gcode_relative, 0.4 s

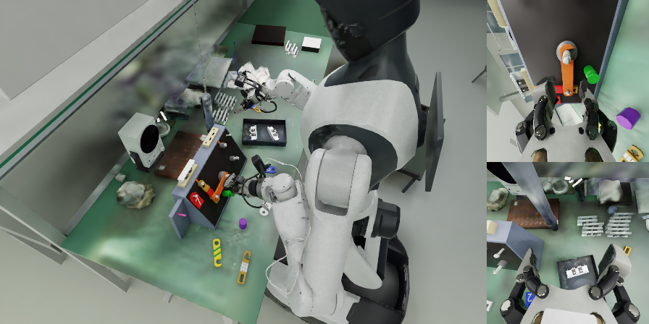R 463 -228 207, 81 16 -56, 17 -98 -3, 120. L 326 135 131, 87 -6 -50, -50 -4 -87, 43. Camera 48 628 995, 26 -56 -79, -91 -41 0

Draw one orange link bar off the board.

T2 G91 G1 X17.5 Y0.6 Z-8.8 A0.6 B-0.2 C0.3 S43.3
